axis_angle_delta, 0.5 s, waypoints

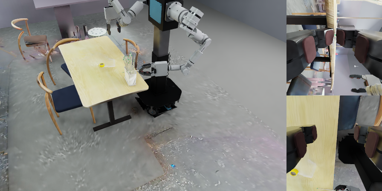R 353 -433 169, -1 0 -100, -100 -2 1, 101. L 319 132 3, 93 -35 -3, 3 -2 100, 16. Camera 1020 1642 1186, -33 -66 -67, -90 44 0

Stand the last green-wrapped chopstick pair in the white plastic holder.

right position: 0.0 0.0 0.0
left position: 0.1 -0.9 1.4; rotation: -0.45 0.87 -0.21 0.4; gripper: 1.6
